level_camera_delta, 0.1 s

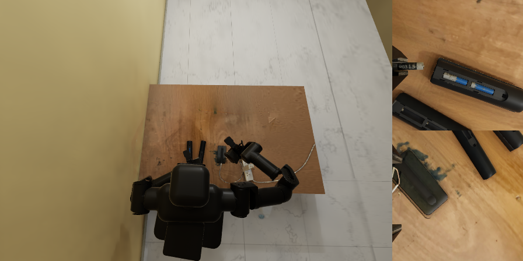R 254 1342 258, -24 94 23, 71 1 70, 71. L -53 1416 150, -9 98 20, 94 2 34, 9. Camera 1509, 0 95 30, 100 1 0

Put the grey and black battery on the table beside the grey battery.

R500500500500500500501 L475501489501480501491
